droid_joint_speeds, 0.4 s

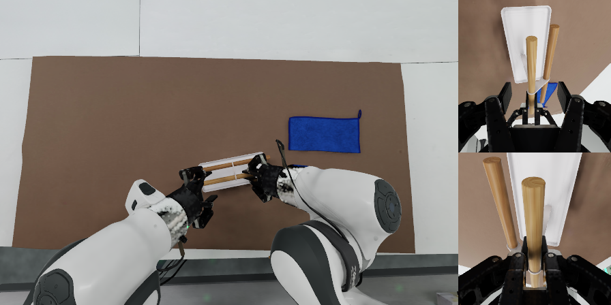R joints 10 -14 21 -137 39 138 82, 425 -78 198, 10 47 -88, -96 -18 -20, 16. L joints 2 -28 -48 -134 -39 138 -117, 397 27 252, 28 -37 -88, 95 21 21, 65. Camera 444 -19 752, 9 -1 -100, 1 -100 1

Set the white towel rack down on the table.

[-0.02, -0.19, -0.20, -0.19, 0.02, -0.11, -0.21, 1.00, -0.02, -0.15, 0.24, 0.00, 0.00, -0.23, 0.13, 0.27]
